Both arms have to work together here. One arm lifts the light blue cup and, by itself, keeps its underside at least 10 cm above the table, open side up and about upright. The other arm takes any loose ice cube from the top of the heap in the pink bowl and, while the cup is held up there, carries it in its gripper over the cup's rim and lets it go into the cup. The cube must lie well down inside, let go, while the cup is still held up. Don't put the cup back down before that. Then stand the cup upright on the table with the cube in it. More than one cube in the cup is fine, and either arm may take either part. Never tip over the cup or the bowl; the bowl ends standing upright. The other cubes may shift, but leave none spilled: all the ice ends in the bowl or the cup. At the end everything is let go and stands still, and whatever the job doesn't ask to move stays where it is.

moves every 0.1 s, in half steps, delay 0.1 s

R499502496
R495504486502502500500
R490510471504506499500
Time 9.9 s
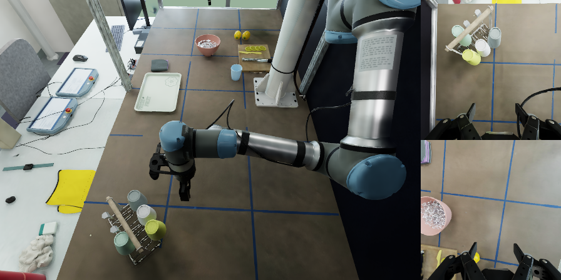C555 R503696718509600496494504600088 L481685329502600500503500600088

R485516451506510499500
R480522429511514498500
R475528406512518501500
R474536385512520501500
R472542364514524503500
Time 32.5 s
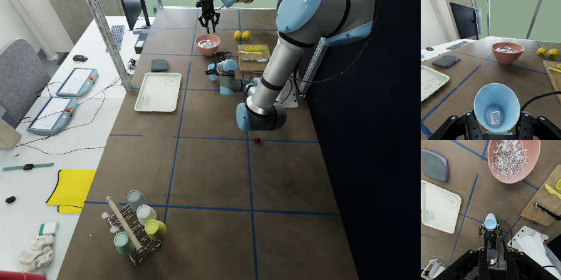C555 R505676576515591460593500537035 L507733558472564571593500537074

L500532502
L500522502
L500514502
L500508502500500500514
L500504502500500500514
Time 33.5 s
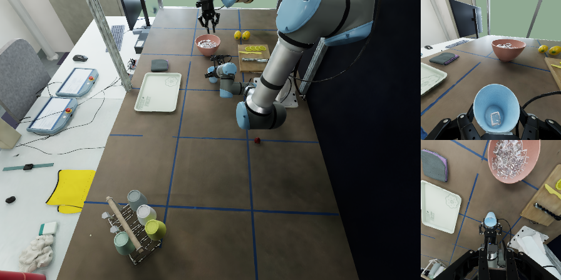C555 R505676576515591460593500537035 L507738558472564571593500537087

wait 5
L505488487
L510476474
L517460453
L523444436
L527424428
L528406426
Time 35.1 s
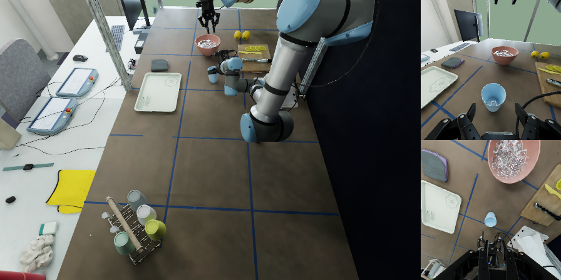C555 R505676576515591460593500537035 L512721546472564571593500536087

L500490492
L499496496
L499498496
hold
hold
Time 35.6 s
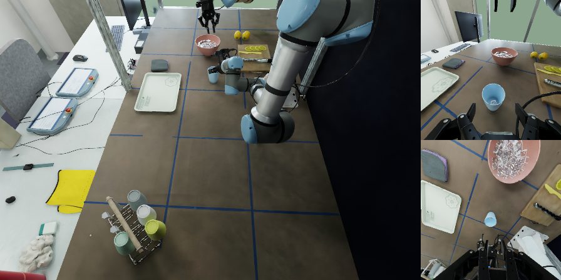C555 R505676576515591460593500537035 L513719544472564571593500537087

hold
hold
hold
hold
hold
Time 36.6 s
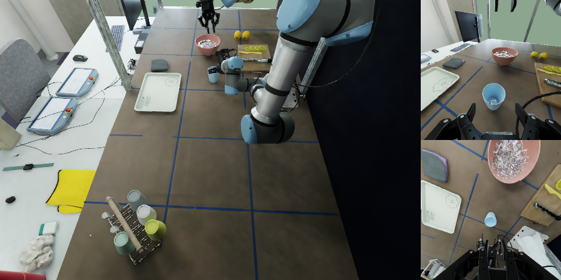C555 R505676576515591460593500537035 L512719544472565571593500537087

hold
hold
hold
hold
hold
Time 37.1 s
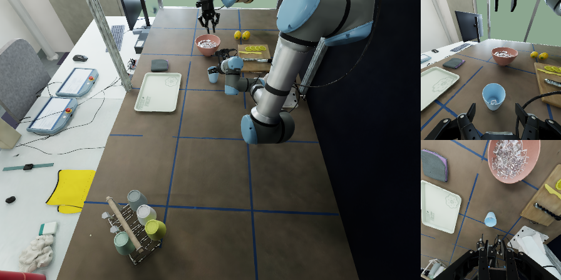C555 R505676576515591460593500537035 L512719544472565571593500537087

done
